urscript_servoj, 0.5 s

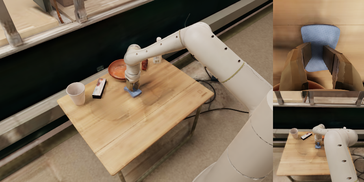R joints 12 62 26 60 -25 62 -140, 709 -26 17, 1 1 -100, 0 100 1, 64. Camera 20 542 952, 52 -45 -73, -65 -76 0
servoj([0.2162, 1.0878, 0.4491, 1.0409, -0.4302, 1.0798, -2.4522])
rq_move(141)

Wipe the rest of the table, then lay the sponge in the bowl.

servoj([0.0517, 1.1283, 0.4142, 0.9727, -0.4006, 1.1064, -2.6553])
rq_move(211)
